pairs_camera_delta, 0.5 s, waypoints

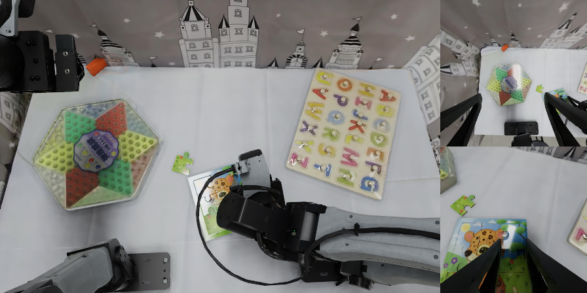R 53 76 664, -23 -36 90, 94 -31 12, 39. L -249 -106 432, -3 -13 99, 100 -4 2, 98. Camera 684, 1 -35 -94

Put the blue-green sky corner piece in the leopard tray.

R: position x=-6 y=-1 z=+7 rotation rx=+2.1 ry=-3.3 rz=+2.5 grip=-4 | L: position x=+0 y=+0 z=+0 rotation rx=+0.0 ry=+0.0 rz=-0.1
